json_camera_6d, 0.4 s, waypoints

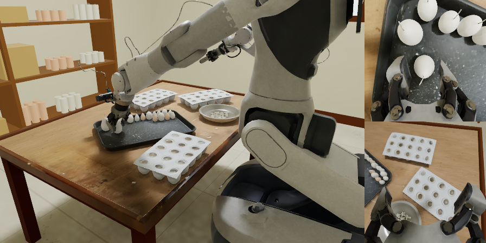R 113 -320 1409, -77 36 52, 40 -36 84, 126. L -285 20 1162, -32 71 62, 68 -28 67, 55. Camera 509, 0 -92 -39
{"right": {"position": [0.113, -0.320, 1.409], "rotation": [-0.494, -0.859, -0.132, 0.402, -0.360, 0.842], "gripper": 0.126}, "left": {"position": [-0.285, 0.020, 1.162], "rotation": [-0.659, -0.640, 0.396, 0.681, -0.285, 0.674], "gripper": 0.055}}

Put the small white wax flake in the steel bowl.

{"right": {"position": [0.113, -0.320, 1.409], "rotation": [-0.494, -0.859, -0.132, 0.402, -0.360, 0.842], "gripper": 0.126}, "left": {"position": [-0.280, 0.013, 1.155], "rotation": [-0.660, -0.639, 0.395, 0.680, -0.286, 0.675], "gripper": 0.058}}
